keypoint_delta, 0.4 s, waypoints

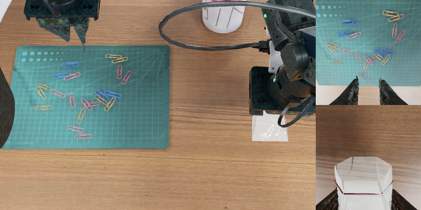R 159 657 375, -8 96 25, 100 9 -3, 49. L -149 568 457, 0 100 2, 100 0 -2, 23. Camera 715, -3 87 50, 100 3 0

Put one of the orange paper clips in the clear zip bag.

R484482473461473517443484554 L500500500495500500504500500
